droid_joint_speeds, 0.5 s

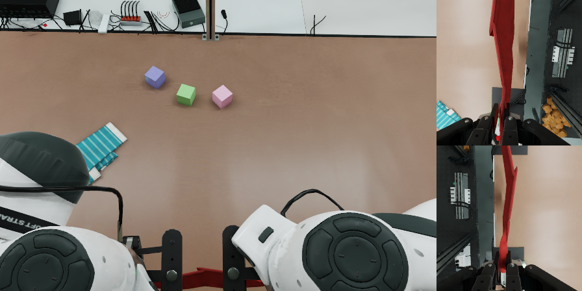R joints 29 -37 47 -95 27 70 -11, -116 -123 552, 2 0 -100, 100 2 2, 12. L joints -96 -19 -10 -101 -1 81 -18, -118 118 528, 3 0 -100, -100 -4 -3, 13. Camera -147 -15 1145, 44 -1 -90, 1 -100 2

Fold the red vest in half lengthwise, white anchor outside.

[-0.02, 0.00, 0.00, 0.01, 0.01, -0.01, -0.01, 1.00, -0.02, 0.00, 0.01, 0.00, 0.01, 0.00, -0.02, 1.00]
